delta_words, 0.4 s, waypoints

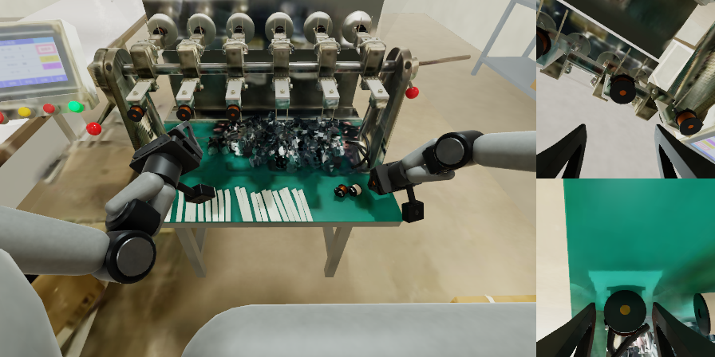R 286 513 478, -14 86 49, -96 0 -28, 43. L -179 299 415, -3 -1 100, -86 50 -2, 54. Base. Camera 534, -1 71 70, 100 1 0

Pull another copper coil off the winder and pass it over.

R left 2 tipaway 0 open 1 L away 1 tipaway 1 open 1
